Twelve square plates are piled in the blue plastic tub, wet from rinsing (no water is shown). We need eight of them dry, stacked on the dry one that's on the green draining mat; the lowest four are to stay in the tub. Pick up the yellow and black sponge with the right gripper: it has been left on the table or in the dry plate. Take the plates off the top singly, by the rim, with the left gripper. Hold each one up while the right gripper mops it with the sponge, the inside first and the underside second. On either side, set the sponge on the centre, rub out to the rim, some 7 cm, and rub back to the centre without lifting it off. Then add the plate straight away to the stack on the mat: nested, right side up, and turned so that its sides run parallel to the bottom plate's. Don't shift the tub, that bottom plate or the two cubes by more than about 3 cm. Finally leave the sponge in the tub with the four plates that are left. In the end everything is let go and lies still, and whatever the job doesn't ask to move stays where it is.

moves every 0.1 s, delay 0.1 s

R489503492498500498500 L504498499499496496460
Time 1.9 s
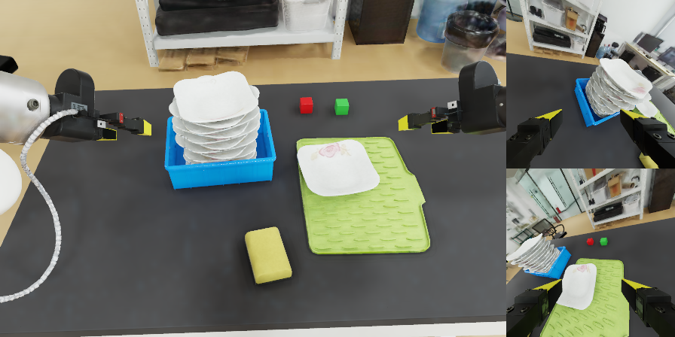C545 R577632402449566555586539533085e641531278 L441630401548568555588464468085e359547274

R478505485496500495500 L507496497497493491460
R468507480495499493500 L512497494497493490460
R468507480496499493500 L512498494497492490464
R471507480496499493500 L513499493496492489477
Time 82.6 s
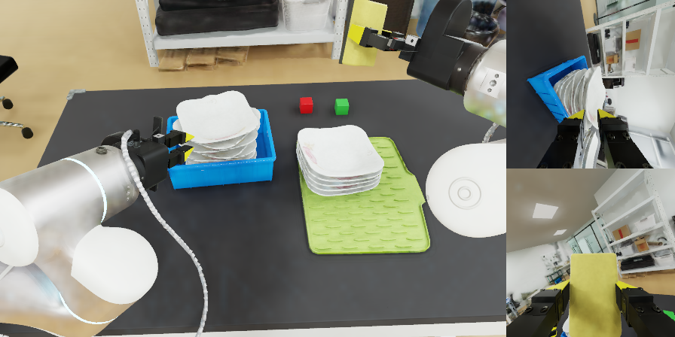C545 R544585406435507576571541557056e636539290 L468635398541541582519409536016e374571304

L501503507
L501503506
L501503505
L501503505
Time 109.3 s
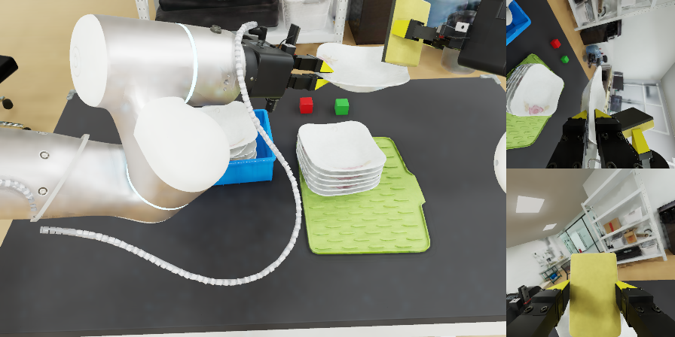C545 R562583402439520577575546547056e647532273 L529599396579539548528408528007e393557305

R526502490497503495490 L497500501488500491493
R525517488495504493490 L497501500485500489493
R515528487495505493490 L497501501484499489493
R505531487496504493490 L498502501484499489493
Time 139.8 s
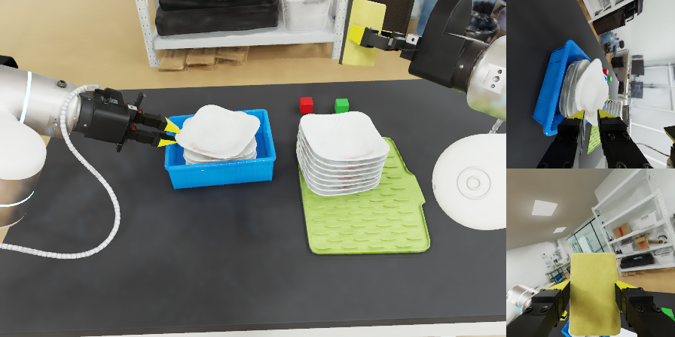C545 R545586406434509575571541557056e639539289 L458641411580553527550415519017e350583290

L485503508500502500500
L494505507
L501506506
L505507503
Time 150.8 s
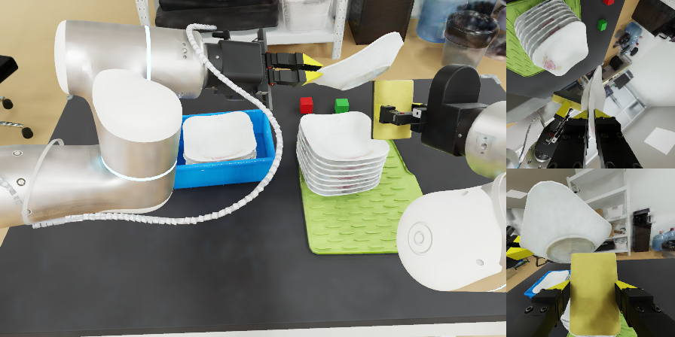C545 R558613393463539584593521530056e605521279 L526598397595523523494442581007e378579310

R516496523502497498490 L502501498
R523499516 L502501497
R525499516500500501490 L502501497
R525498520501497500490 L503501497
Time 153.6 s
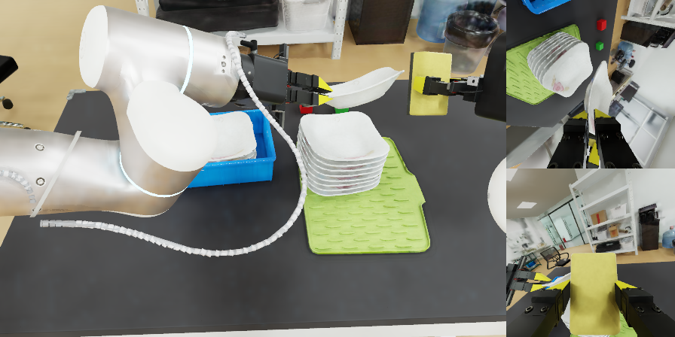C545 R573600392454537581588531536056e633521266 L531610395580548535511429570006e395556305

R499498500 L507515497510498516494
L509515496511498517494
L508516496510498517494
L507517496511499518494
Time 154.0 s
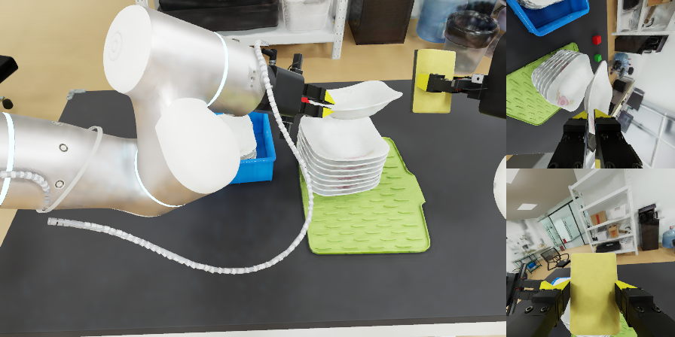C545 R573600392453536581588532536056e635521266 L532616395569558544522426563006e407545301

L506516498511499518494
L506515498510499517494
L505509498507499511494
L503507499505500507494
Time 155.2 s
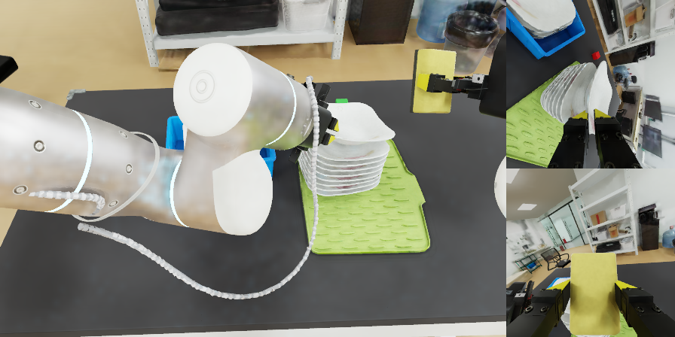C545 R573600392453536581588532536056e635521266 L534628393548567557543425551006e436535291

L499500502
L499499502
L499498502
L499498502
L498498502
L499499502
hold
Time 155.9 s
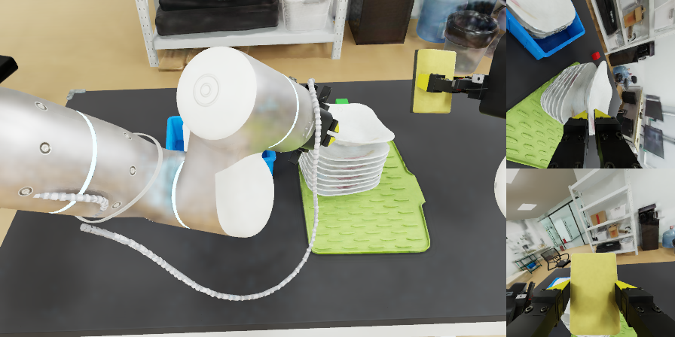C545 R573600392453536581588532536056e635521266 L534628394547567558544425550006e437535291

hold
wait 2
R487501505498499497490 L500505499502500498494
R474503510495498495490 L500511499504501495494
R465499513496498494490 L500519496502502494494
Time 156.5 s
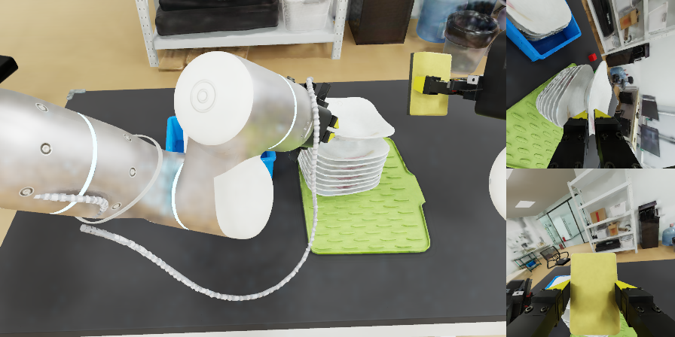C545 R568602393453542578588531536056e629519266 L534627395550561561542421545006e435537294

R466498514496498493490 L498521496501501495494
R466501513495497493490 L498513498500500497514
R467498514496498493490 L500507497498500499510
R468500514496498493490 L499501494499500499506
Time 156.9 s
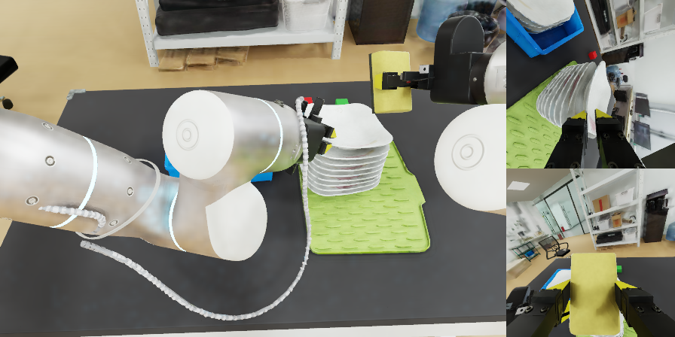C545 R555603398455552573589527536056e611515267 L534632394553559561539419544016e431542299

R467500514496497493490 L496498492
R468501515496497493490 L489495482
R467501515496498493490 L483491474
R468502513496498494490 L482479478499499500500
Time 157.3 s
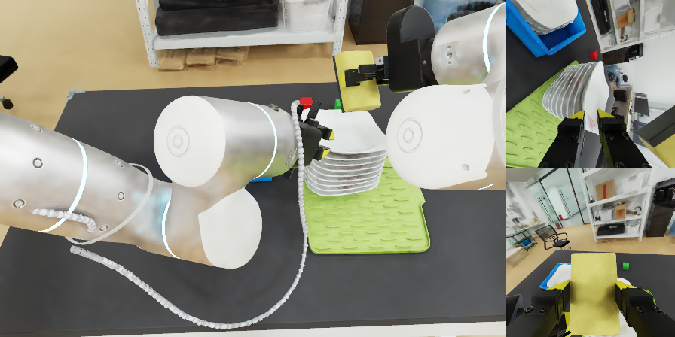C545 R542606403457562566590522537056e595514268 L530630388553558562538419544016e429539296

R470502513497497494490 L484470486499498501500
R480501510498498496490 L490471493
R478503510498499496490 L484476495501498500500
R472508511496498495490 L473482495500497500500
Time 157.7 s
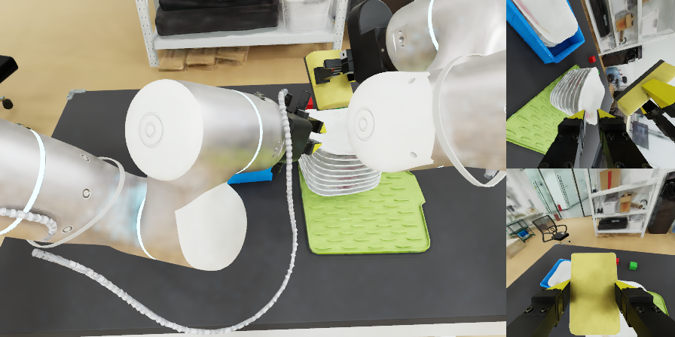C545 R533607406459567562590519539056e585516269 L526622385552559562538419545016e425532289

R467510513495497493490 L463485498499496500500
R467509514495497494490 L461487499499496499500
R468509514496497494490 L460489500500496499500
R468511513496498494490 L459492500500497500500
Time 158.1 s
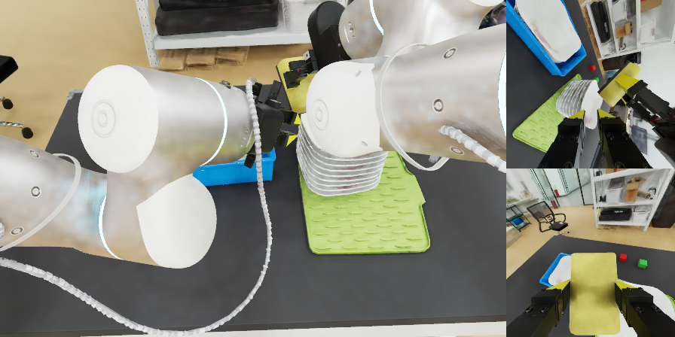C545 R521612410463575555590515541056e575520273 L514616384549558564536419546016e417527283

R468514513496498494490 L459494501499497500500
R468514513496497494490 L459493501499496499500
R469515513495497494490 L459493501499496499500
R469515513495497494490 L459495500499496500500
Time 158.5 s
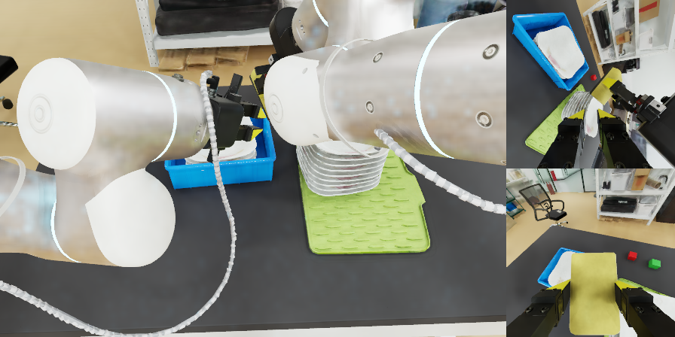C545 R509618414469582547590510542056e566526278 L499613384547558566534419547016e407525279

R468516513496497495490 L458495501499496500500
R468516512496497495490 L459495501500496499500
R469518512495497494490 L459494501500496499500
R469518513495497495490 L459496500499496499500
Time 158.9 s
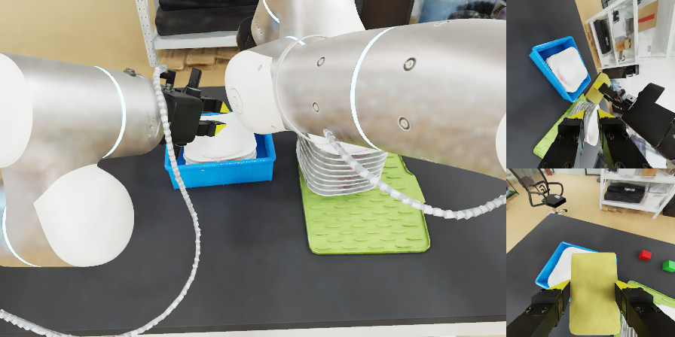C545 R498626418475589539589506545056e558535285 L484610385544558568532419548016e397524273

R469518513495498495490 L459494501499496499500
R470519512495498495490 L459495501499497500500
R471521512496497495490e486536523 L458494501500496500500
R473523511496497495490 L458494501500496499500
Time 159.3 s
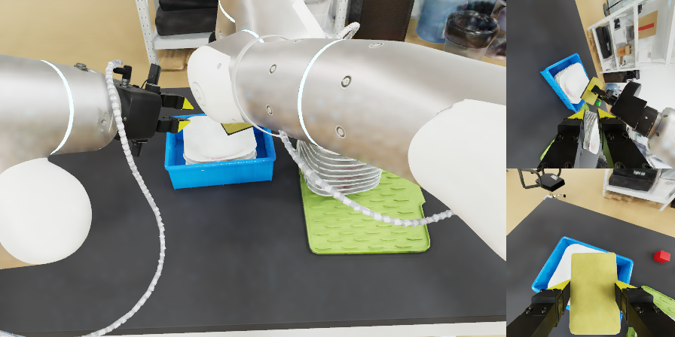C545 R487634422481594530588502548056e552547293 L469608385541559570531419550016e387524267

R479529508496497496490 L459495500499496499540
R483531507497498497490 L459494501499496499540
R491529504 L474496500500498499540
R496525502 L488499499500498499535
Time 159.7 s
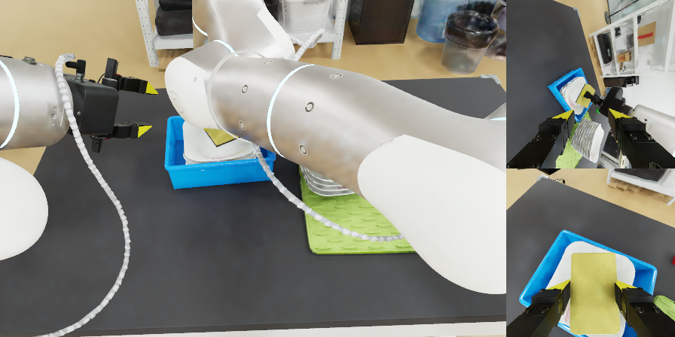C545 R481645424486596524586500551056e548560300 L455606386538559571529419551055e380524261

R499514500500500500526 L499502498499500499523
R500506499499500500526 L502502498499500500509
R499501500500500500521 L501501498
R499500501500500500506 L501501498
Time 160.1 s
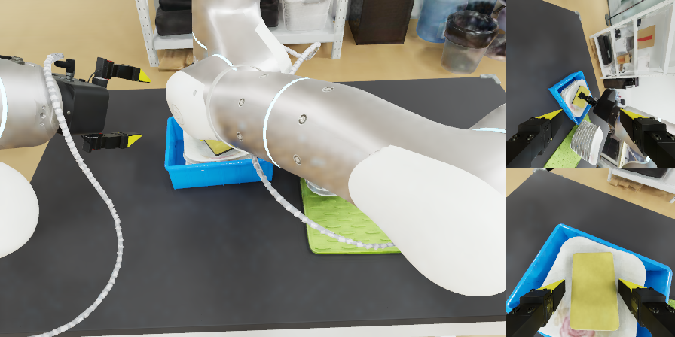C545 R480650425486596524586500551078e547563301 L453605386538558572528419551083e378524259

L501502499
L500502499
hold
R501494498
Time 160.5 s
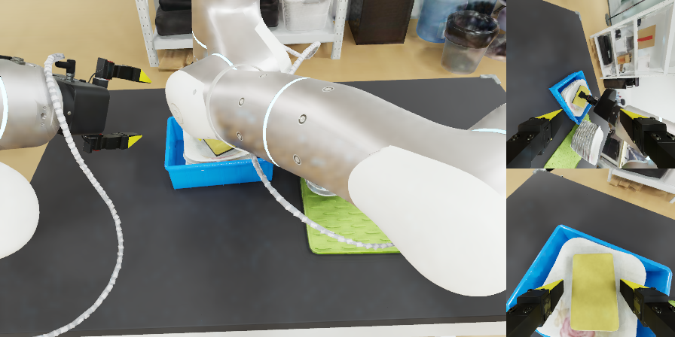C545 R480650425486596524586500551081e547562301 L453606386538559572528419552083e378524259

R502487497
R503475495
R503466493
R502461495
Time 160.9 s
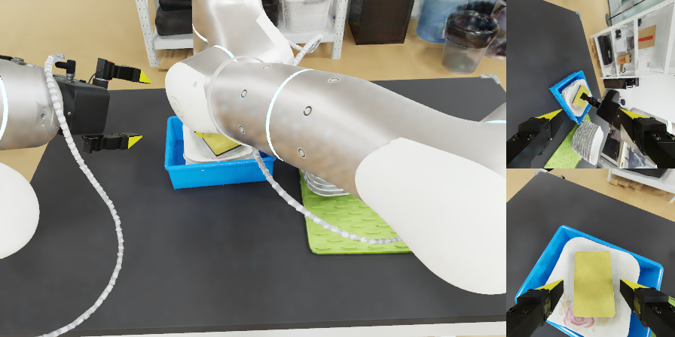C545 R481643423486596523586500551081e548558300 L453606386538559572528419552083e378524259

R501459497
R500461499
R499472500
R499477500
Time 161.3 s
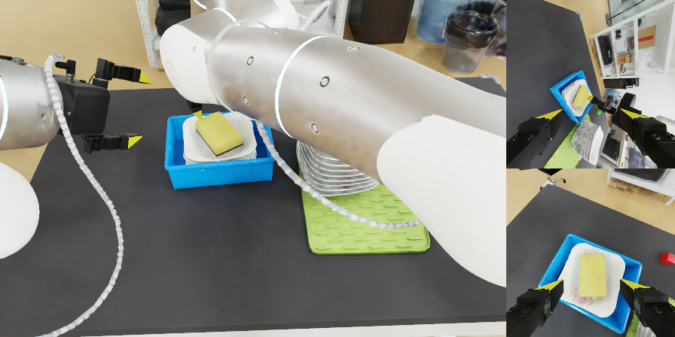C545 R482631422486596523586500551081e550553297 L453606386538559572528419552083e378524259

R500480498
R499478500
R499479500
R499483500
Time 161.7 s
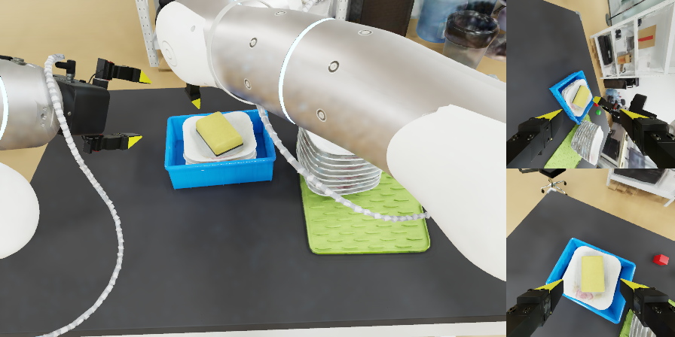C545 R482624421486596523586500551081e551551296 L453606386538559572528419552083e378524259

R499487499
R499489500
R499490500
R500490500
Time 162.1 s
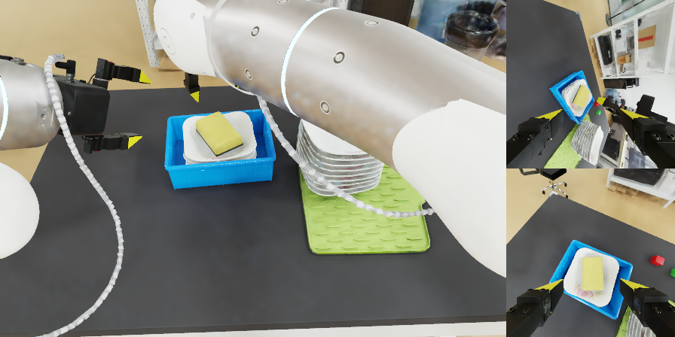C545 R482621421486596523586500551081e551550296 L453606386538559572528419552083e378524259

R500491500
R499491500
R499492499
R499494500
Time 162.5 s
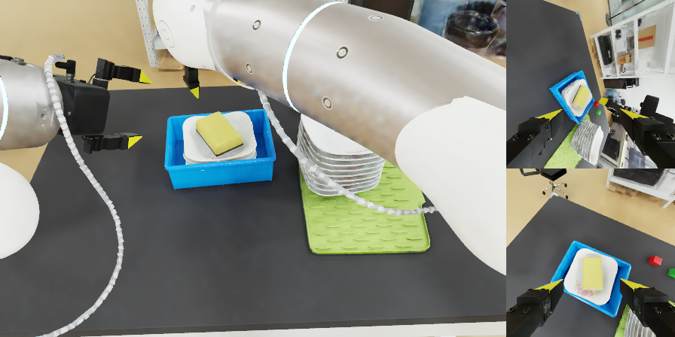C545 R482618421486596523586500551081e551550296 L453606386538559572528419552083e378524259

R500496500
R500497500
R500498500
R500498500
R500498500
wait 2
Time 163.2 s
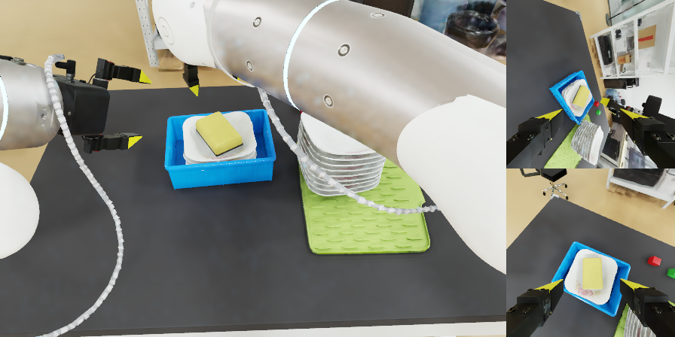C545 R482618421486596524586500551081e552550296 L453606386538559572528419552083e378524259

hold
hold
hold
hold
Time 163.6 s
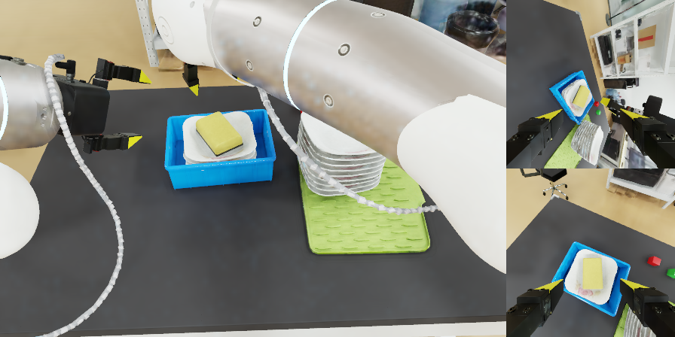C545 R482618421486596524586500551081e552550296 L453606386538559572528419552083e378524259

hold
hold
hold
hold
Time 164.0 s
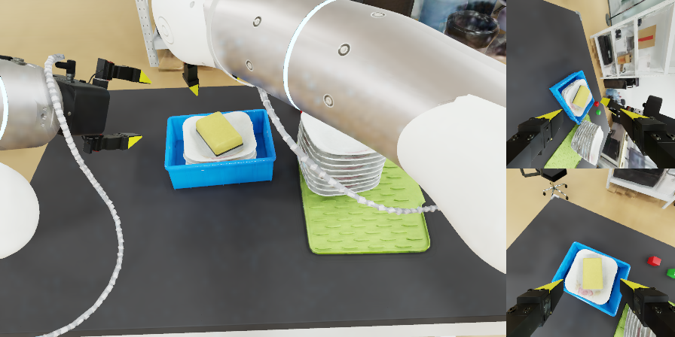C545 R482618421486596524586500551081e552550296 L453606386538559572528419552083e378524259

hold
hold
hold
hold
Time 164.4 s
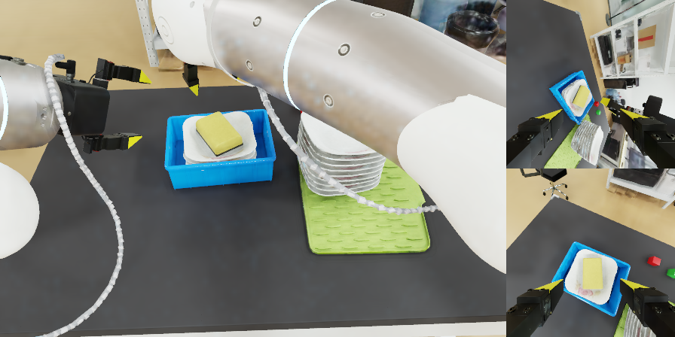C545 R482618421486596524586500551081e552550296 L453606386538559572528419552083e378524259

done
